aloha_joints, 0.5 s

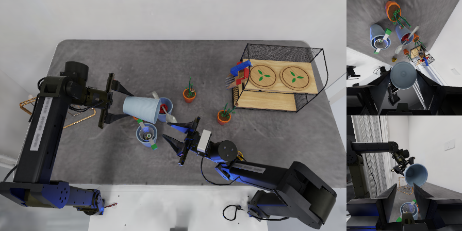R joints 48 84 25 76 -20 9, 225 27 255, 35 90 25, 94 -34 -9, 39. L joints -3 88 94 -78 47 -76, 305 158 275, 14 -74 -66, 88 -21 43, 62. Camera -7 2 887, 41 1 -91, 1 -100 -1
[-0.054, 1.538, 1.633, -1.354, 0.828, -1.323, 0.65, 0.837, 1.470, 0.430, 1.334, -0.351, 0.153, 0.41]

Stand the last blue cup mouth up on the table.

[-0.057, 1.539, 1.636, -1.352, 0.843, -1.335, 0.22, 0.837, 1.470, 0.430, 1.334, -0.351, 0.153, 0.43]
